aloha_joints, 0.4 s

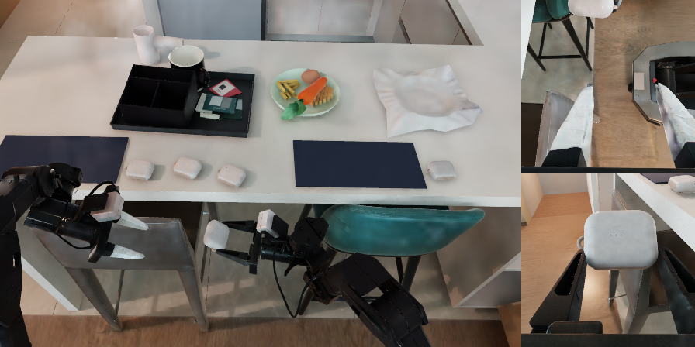R joints 35 150 -76 -75 49 2, 393 97 18, 11 99 0, 99 -11 0, 59. L joints 9 128 -96 69 -56 98, 351 250 70, 6 -83 -55, -100 -7 0, 54. Camera 5 15 751, 61 2 -79, 6 -100 2
[0.166, 2.228, -1.668, 1.202, -0.979, 1.713, 0.53, 0.612, 2.617, -1.320, -1.308, 0.848, 0.043, 0.59]

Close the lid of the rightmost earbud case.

[0.226, 2.241, -1.750, 1.348, -0.962, 1.805, 0.75, 0.498, 2.469, -1.115, -1.262, 0.819, -0.029, 0.19]
